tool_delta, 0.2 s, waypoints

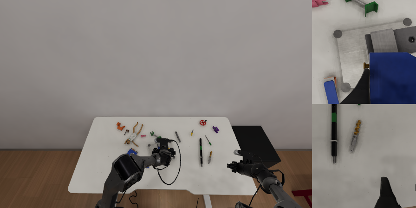R 436 835 264, 0 91 41, 98 8 -18, 35. L 35 891 383, 2 86 52, 100 -1 -2, 74. Camera 1019, -1 75 67, 100 2 0

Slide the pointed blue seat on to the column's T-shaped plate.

R500500500500500500501 L503503501506499490458
